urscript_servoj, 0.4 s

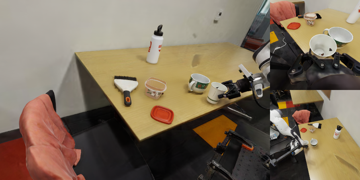R joints -70 45 1 -111 65 120 26, 350 -424 69, 69 42 -59, 51 -86 0, 78. Camera 257 552 544, 47 -69 -55, -75 -64 16
servoj([-1.2172, 0.7797, 0.0155, -1.9345, 1.1281, 2.0915, 0.4482])
rq_move(29)

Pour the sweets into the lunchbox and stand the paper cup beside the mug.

servoj([-1.2085, 0.7998, 0.0250, -1.9149, 1.1461, 2.1192, 0.4548])
